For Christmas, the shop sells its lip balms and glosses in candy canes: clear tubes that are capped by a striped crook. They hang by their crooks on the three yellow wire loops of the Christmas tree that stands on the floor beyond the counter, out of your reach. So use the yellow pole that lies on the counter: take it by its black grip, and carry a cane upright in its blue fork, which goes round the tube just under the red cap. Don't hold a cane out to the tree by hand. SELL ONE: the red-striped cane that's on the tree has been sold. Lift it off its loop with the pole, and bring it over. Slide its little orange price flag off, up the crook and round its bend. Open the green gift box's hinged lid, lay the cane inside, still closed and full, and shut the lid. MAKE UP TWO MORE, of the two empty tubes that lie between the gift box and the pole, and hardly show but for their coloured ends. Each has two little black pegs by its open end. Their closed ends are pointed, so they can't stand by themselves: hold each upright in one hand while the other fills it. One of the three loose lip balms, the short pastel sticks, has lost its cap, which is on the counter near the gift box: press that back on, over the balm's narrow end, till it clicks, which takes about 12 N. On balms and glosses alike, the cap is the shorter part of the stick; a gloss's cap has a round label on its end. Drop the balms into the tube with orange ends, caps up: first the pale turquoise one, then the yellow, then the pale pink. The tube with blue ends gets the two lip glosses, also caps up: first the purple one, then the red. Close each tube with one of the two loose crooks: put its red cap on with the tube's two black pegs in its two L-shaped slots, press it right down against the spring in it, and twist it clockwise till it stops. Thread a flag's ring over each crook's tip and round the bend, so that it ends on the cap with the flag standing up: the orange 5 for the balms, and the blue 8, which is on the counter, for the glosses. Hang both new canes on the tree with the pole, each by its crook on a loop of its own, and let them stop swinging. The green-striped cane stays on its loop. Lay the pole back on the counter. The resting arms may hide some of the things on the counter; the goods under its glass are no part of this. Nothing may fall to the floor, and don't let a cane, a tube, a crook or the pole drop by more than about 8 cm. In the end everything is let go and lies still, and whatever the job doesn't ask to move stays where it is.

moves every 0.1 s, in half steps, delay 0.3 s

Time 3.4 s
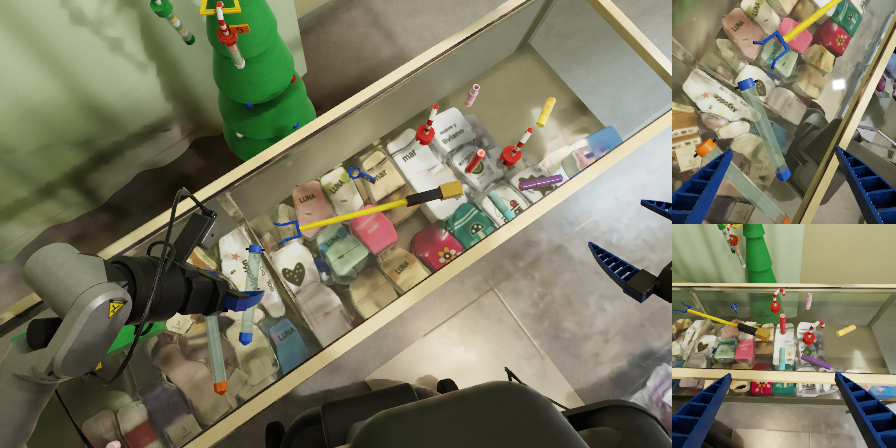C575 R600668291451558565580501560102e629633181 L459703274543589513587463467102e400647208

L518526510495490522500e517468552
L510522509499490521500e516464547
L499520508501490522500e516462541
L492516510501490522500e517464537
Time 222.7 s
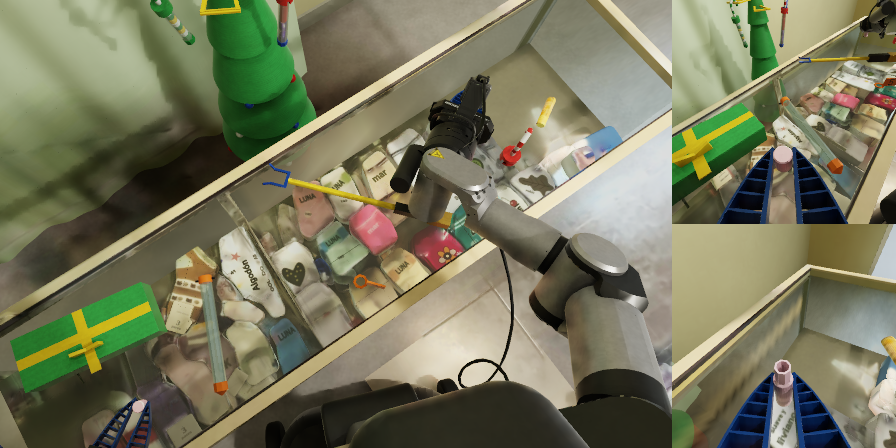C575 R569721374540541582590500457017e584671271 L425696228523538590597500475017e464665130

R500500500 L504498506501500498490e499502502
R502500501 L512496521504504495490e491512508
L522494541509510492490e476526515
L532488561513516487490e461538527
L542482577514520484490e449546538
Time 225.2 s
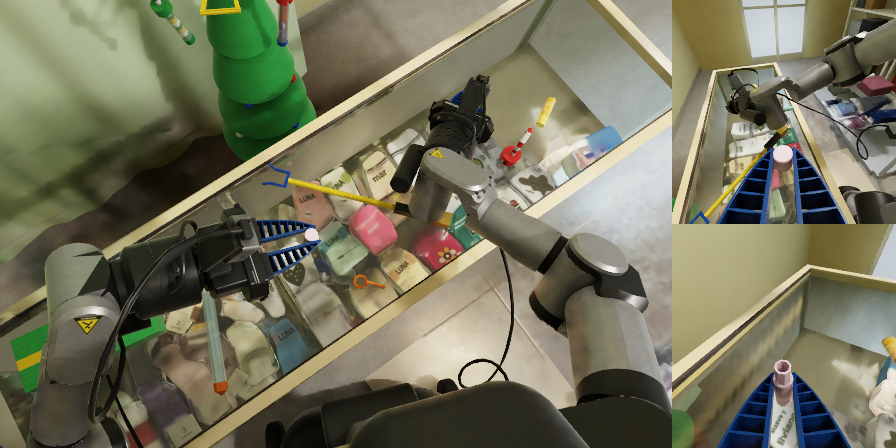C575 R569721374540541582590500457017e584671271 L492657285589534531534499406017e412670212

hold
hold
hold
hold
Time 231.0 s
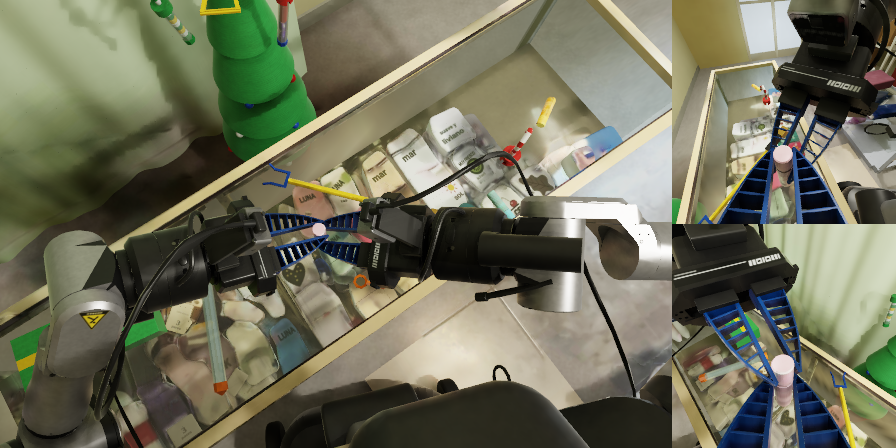C575 R492661285411543516518501598017e621634267 L494655286588535531533500406017e411667215

R500500500500500500490 L495514503
R500500500 L495514503
L495512503
R499494502 L495510503
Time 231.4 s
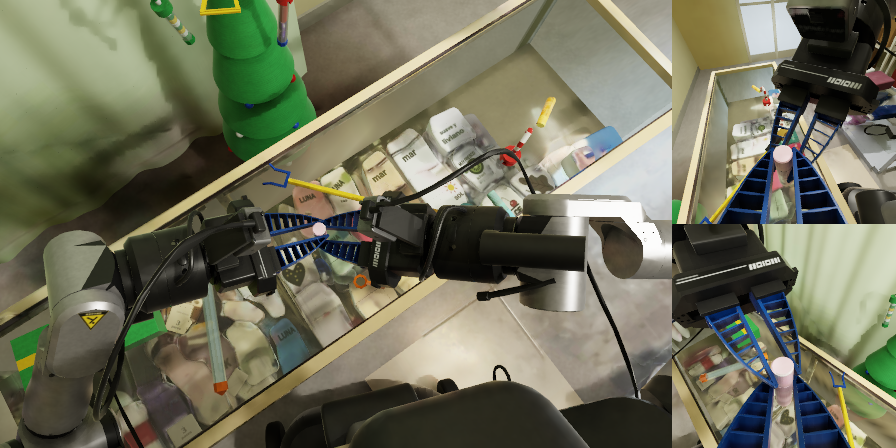C575 R492660285411543516518501598017e621633267 L494654286588535531533500406017e411667215

R499494502 L495510503
R499496502 L495510503
R499500502 L495510503
L495510503
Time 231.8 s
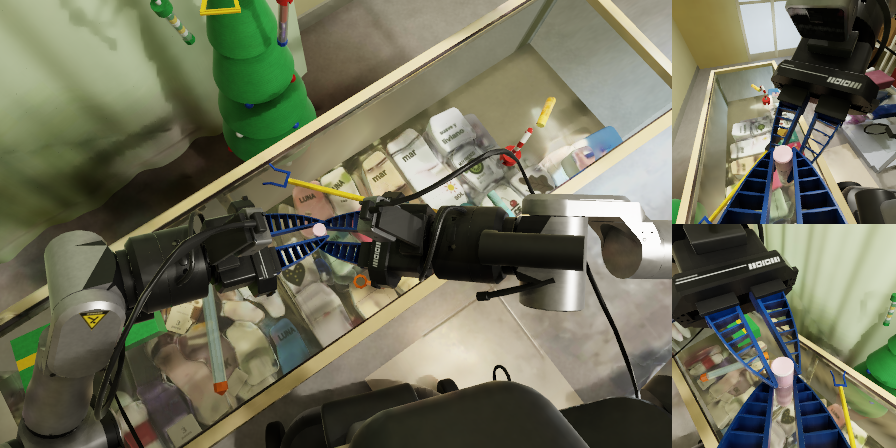C575 R492660285411544516518501598017e621633267 L494655286588535531533500406017e411667215

R499502502 L495510503
R499504502 L495508503
R500506500 L495508503
R500506500 L495506503
R500508500 L495506503
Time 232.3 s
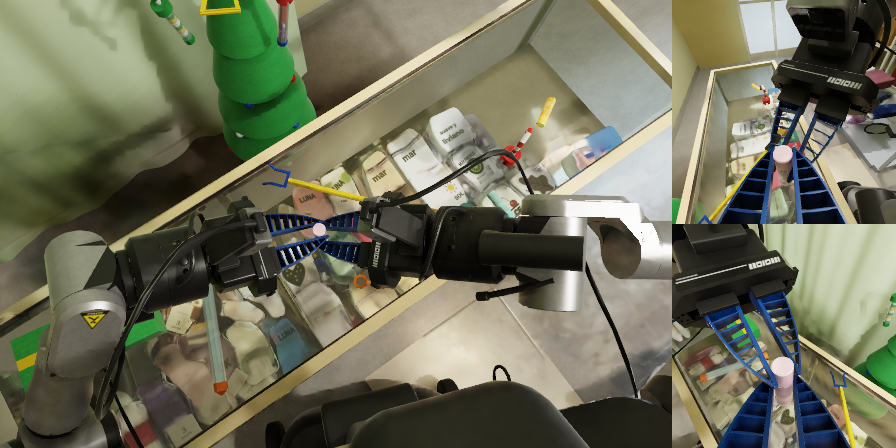C575 R492661285411543516518501598017e621634267 L494655286588536531533500406017e411667215

R502508501 L495504503
R502508501 L497504501
R502510501 L497502503
R502510501 L497502503
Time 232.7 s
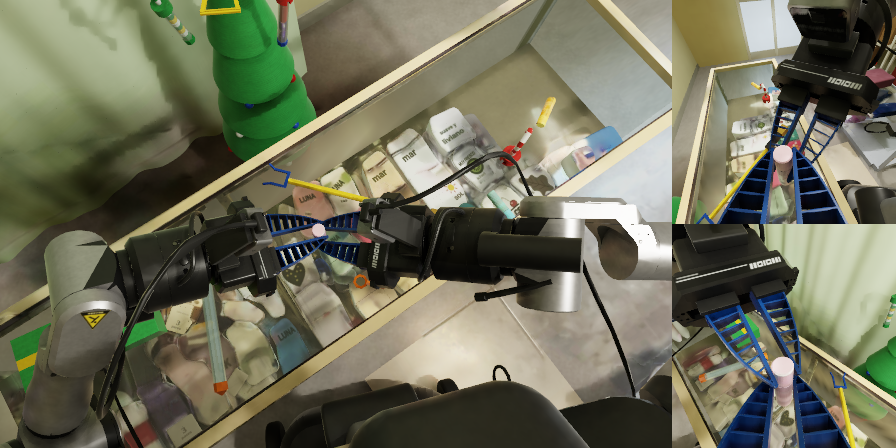C575 R492661285411542516518501598017e621634266 L494656286588537531533500406017e411667215

R502512501
R504514501
R504514501
R504514501 L497498501
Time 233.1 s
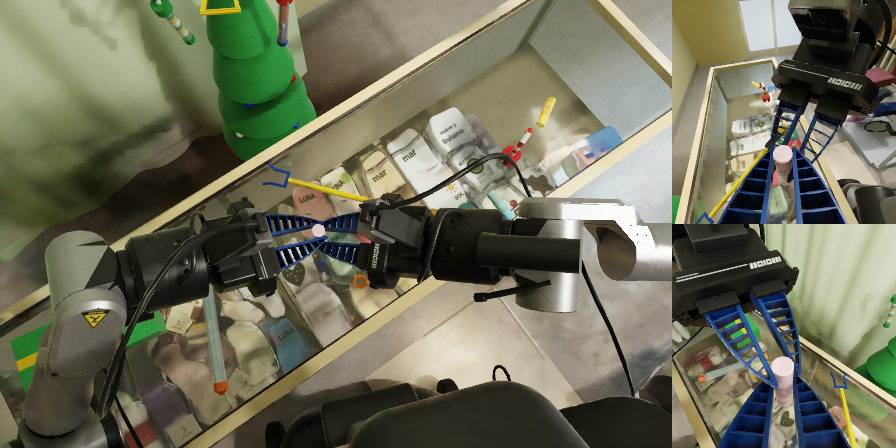C575 R491662285411542516518501598017e621635266 L494656286588537531533500406017e411667215

R504516501 L497498501
R504518501 L499496502
R504516501 L499496502
R506514502 L499494502
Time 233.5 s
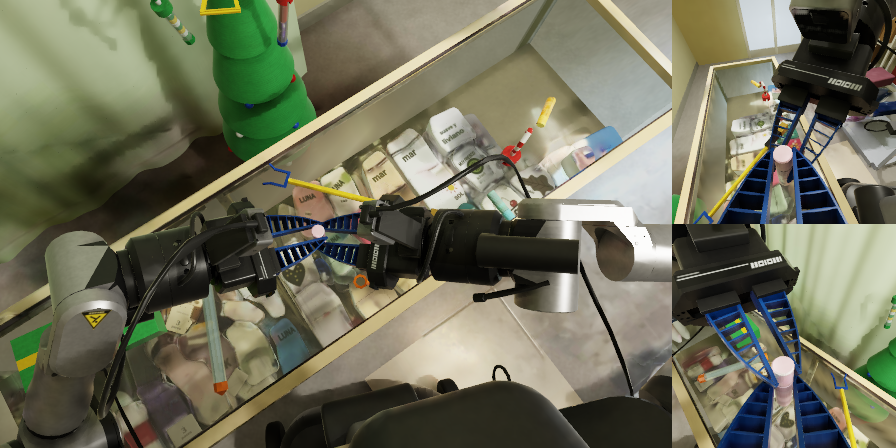C575 R491663285410541516518500598017e621636266 L493657286588537531533499406017e411667215

R506514502 L499494502
R506514502 L499494502
R506512502 L499494502
R506512502 L499494502
R506514502 L499494502
R506512502 L499494502
R506512502 L499494502502500501529
R506512502 L499494502502500501529
R504508501 L499496502500500500521
hold
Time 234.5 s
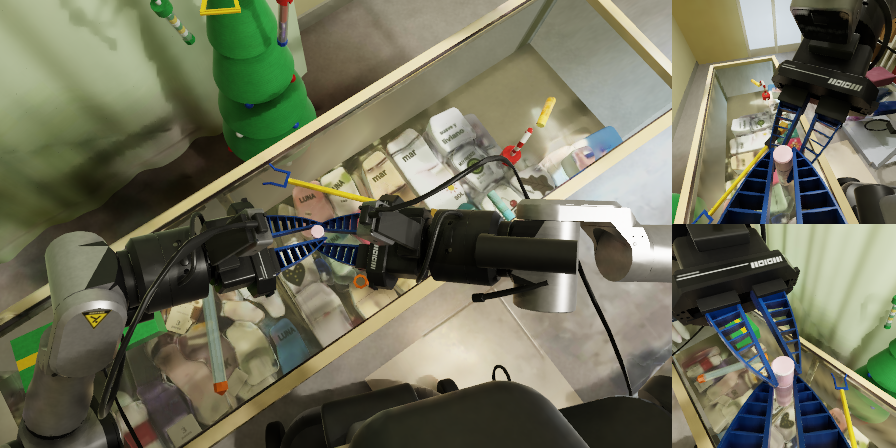C575 R491664285411542516518500598017e621636266 L493657286587538531534500406023e411667215

hold
L503502497
L503502497
L503502497
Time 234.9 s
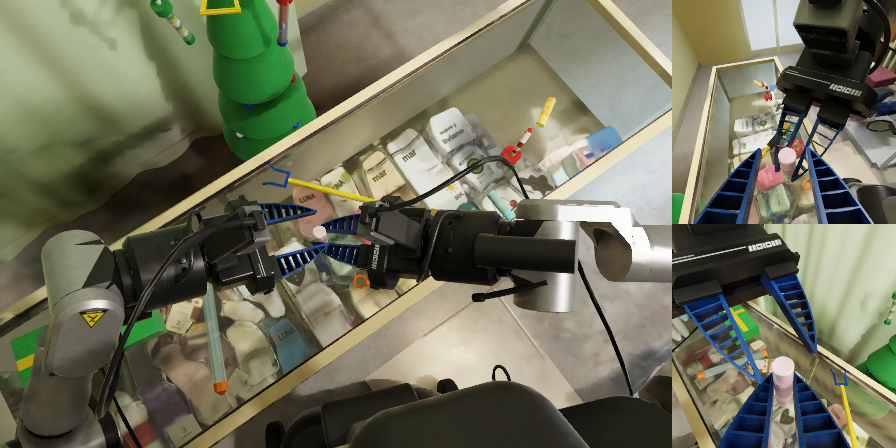C575 R492665286411543516518501598017e622633264 L493656287587538531534500406044e411666215

L503502497
hold
hold
L503500497
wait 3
R534474492
R568446487
R547458499
R515488505
hold
R498496499
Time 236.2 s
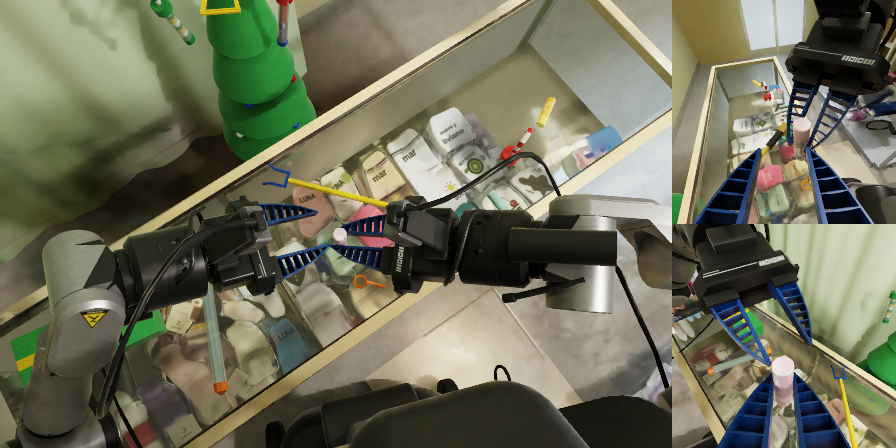C575 R500658284411543516519501598017e627624259 L493656286587538531534500406044e411666215

R498496499
R498496499
R498496499
R498496499
R498496499
R498496499
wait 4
R499498510501502503490e499506502
R496496537503504505490e497520508
R496498577505510510490e492542512
R498504613506518515490e489560515
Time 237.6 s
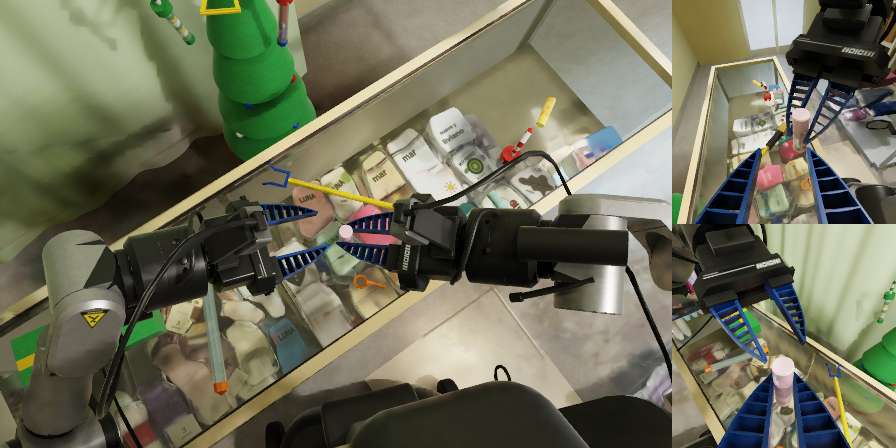C575 R500658285411542517519500598017e628624258 L493656286587538531534500406044e411666215

R509518638504524514490e485578514
R522540655504530514490e480590510
R538568664503534511490e474600502
R555602657498536506490e468604494
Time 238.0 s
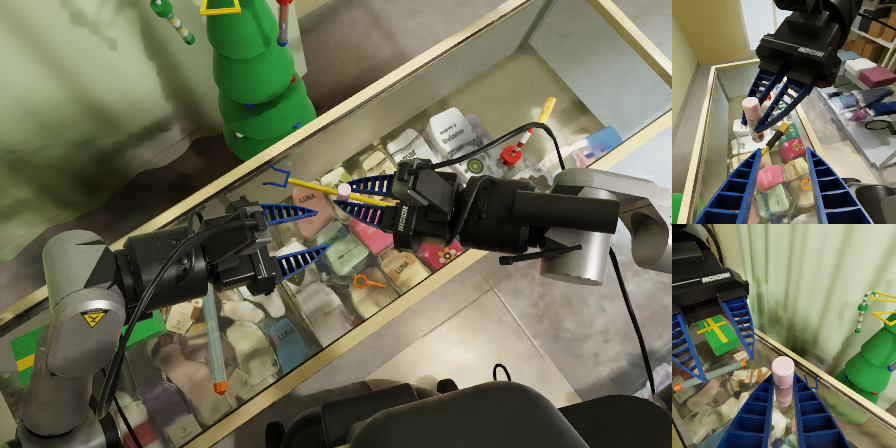C575 R500658306410533528529498596017e625634260 L493656286587538531534500406044e411666215

R571632643493538502490e465604484
R577656618489538496490e461598477
R579670587485534493490e461588470
R573670554486528491490e465576467
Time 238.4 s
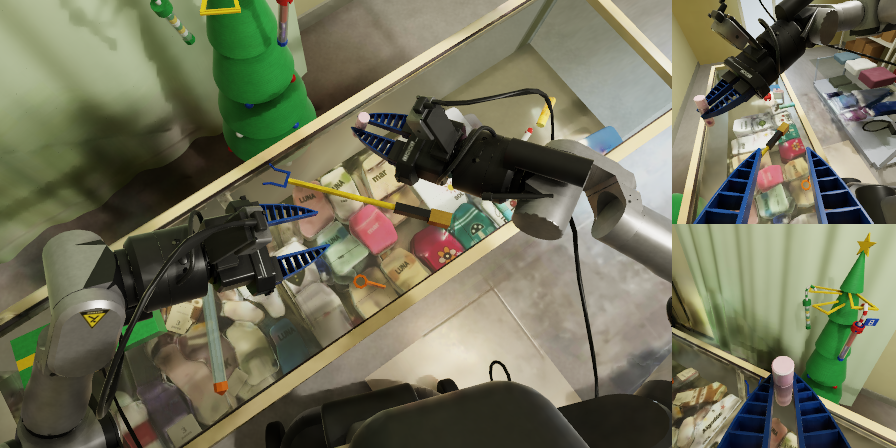C575 R510677339419528551552498585017e619654259 L493656286587538531534500406044e411666215

R565656528486524491490e468562468
R547622509488516492490e475544475
R527574501491510495490e484526484
R511528499496504499490e494510494
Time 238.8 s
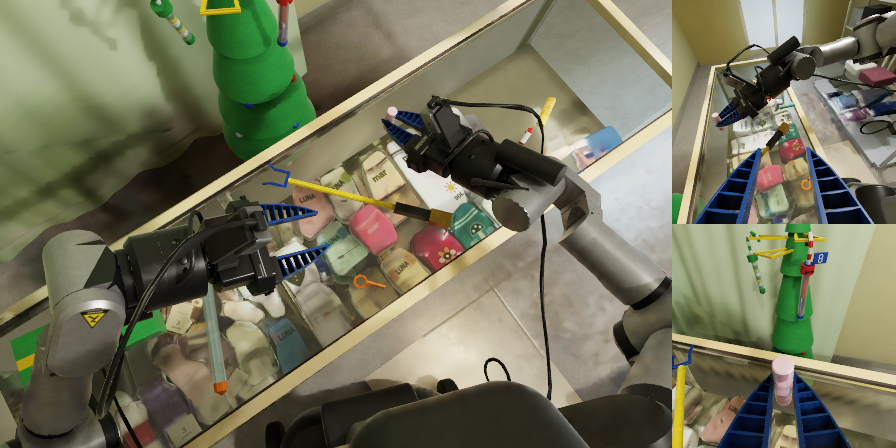C575 R525710352433538563569501573017e613669254 L493656286587538531534500406044e411666215

R503506499
hold
hold
hold
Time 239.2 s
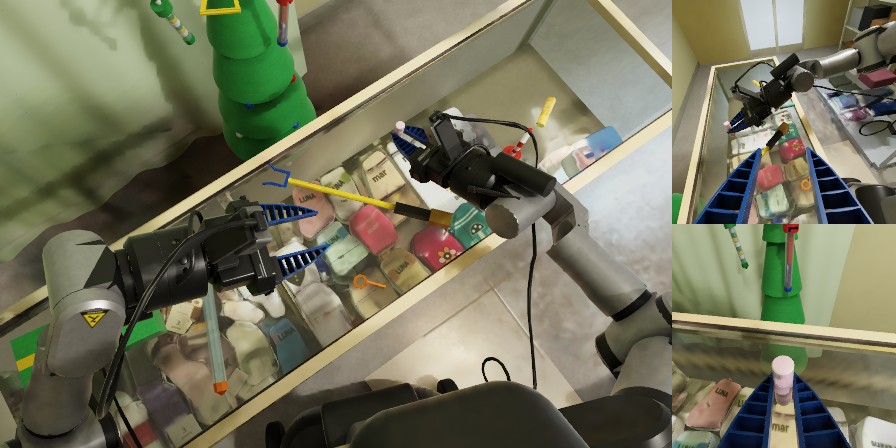C575 R528719352436542565572502570017e610674252 L493656286587538531534500406044e411666215

R502504501
R502506501
R500508500
R499510497
R498508499
